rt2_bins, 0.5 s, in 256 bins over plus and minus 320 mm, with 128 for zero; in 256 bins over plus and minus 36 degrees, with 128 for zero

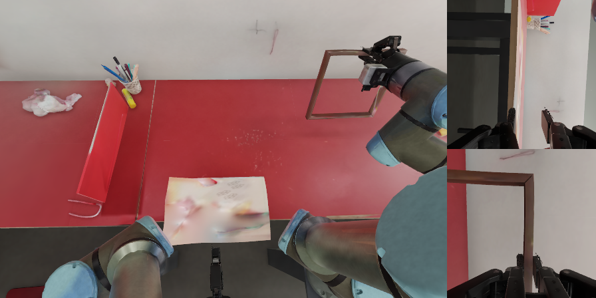R 570 -410 295, 90 0 -43, 43 0 90, 14. L 62 24 24, 100 4 -5, 5 4 100, 35. Camera 89 8 746, 40 -2 -92, -2 -100 1

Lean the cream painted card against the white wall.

0 128 128 128 128 128 128 254 128 128 125 131 123 127 152
